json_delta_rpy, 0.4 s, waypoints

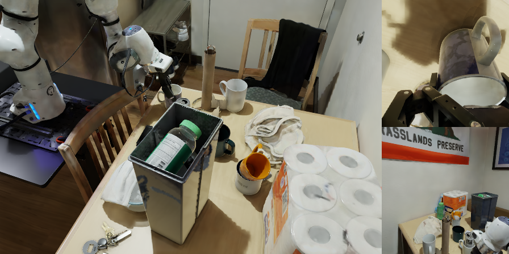R 467 246 66, 36 20 -91, -49 87 0, 79. Camera 871 -717 891, -23 68 -70, 95 33 1

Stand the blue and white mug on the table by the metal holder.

{"arm": {"position": {"x": 9.0, "y": 8.5, "z": -1.1}, "rotation": {"roll": 0.5, "pitch": -0.5, "yaw": -1.0}, "grip": 0.43}}
